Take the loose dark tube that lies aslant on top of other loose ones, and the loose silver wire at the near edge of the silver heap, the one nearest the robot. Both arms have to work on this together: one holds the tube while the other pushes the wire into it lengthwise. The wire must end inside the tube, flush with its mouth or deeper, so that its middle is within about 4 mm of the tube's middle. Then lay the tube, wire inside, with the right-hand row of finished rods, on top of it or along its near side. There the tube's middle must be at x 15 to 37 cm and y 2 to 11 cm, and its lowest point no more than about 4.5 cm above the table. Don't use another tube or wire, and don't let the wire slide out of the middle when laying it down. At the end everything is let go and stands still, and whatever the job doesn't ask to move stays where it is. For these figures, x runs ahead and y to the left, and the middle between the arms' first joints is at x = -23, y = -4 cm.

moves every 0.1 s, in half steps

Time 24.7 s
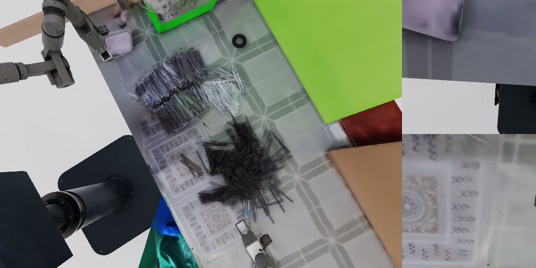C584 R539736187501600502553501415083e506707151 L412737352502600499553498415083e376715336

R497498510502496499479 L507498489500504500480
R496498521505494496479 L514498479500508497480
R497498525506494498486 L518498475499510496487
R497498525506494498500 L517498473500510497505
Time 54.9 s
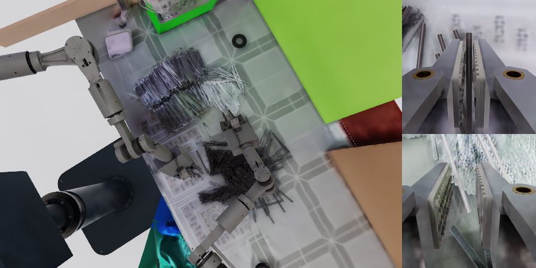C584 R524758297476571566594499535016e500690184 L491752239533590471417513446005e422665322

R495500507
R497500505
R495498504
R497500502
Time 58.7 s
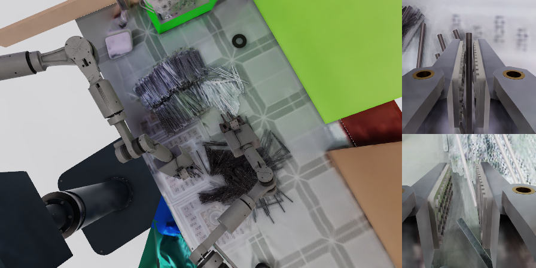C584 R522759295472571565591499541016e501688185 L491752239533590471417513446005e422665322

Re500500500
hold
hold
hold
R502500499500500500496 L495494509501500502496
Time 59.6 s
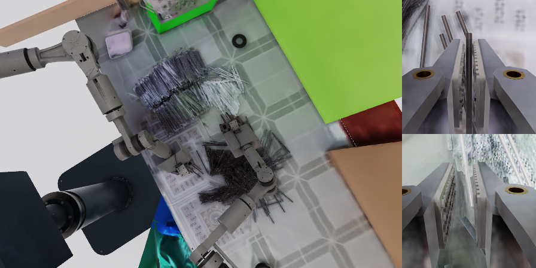C584 R522759295471571565591499541012e501688185 L489748243529592474417511446005e422661324

L496492514502500503496
L489494522504500505496
L489492524504500505496
L489494524502500506496
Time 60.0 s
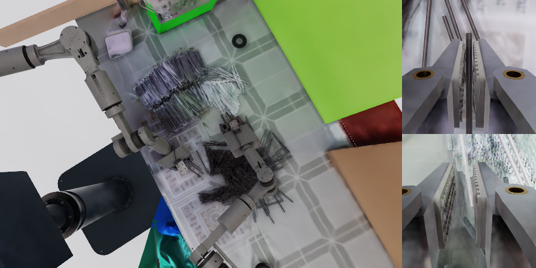C584 R522759295471571565591499541012e501688185 L487747248526594476416510446005e422659325

L492496516
R500500500500500500494 L494496518502498503496
R500500500500500500494 L489498524505500506496
L487498526505500506496
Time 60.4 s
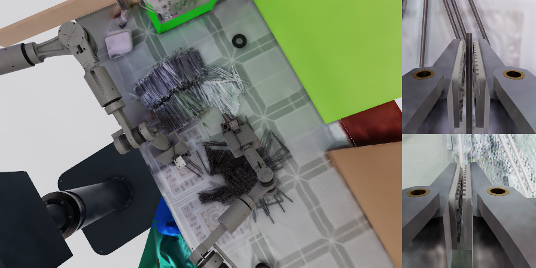C584 R522759294471571565591499541002e501688185 L484747252522595478416508447005e422658327

L489498524504500505496
L492498519
L492500519501500504496
L489502524502500506496
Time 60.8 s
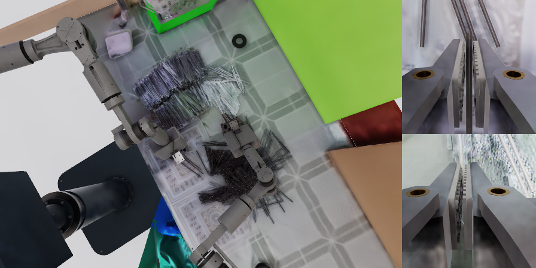C584 R522759294471571565591499541002e501688185 L482746256519596480415506447005e421657329

L489504524504498505496
L489504524505498506496e495510507
L491502517e497510505
L491504515501500504496
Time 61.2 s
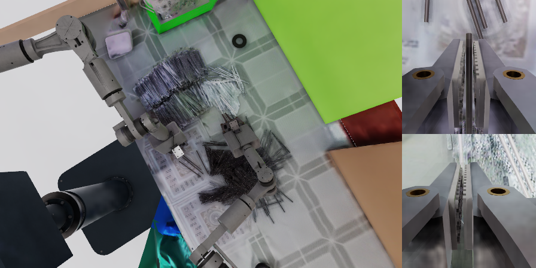C584 R522759294471571565591499541002e501688185 L480747261516597483416504446005e420658331

L489508522504500505496
L489510524504500505496
L489510524502500506496
L491508517
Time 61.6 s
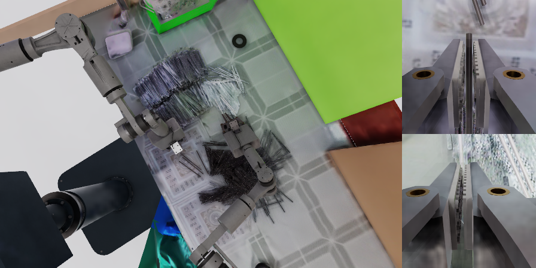C584 R522759294471571565591499541002e501688185 L478748266512598484416502447005e420658332

R500498500 L492512516504500505496
R500496500 L491518517505500506496
R500496500 L491518517504500505496
R500496500 L491518515504500505496
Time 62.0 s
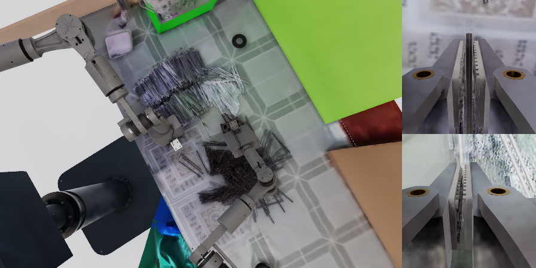C584 R522759294471571565591500541002e501688185 L476752269509599487416501447005e420659332

R500496500 L493516513
R500494500 L496516508e496518501
R500494500 L498518504
R500496500 L498518501
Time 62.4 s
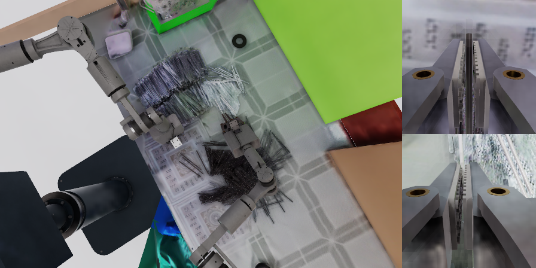C584 R522758294471571565591500541002e501688184 L475755271508599488416500446005e419662332

R500496500 L498516501
L498514501
R500496500 L498512501
L498512501
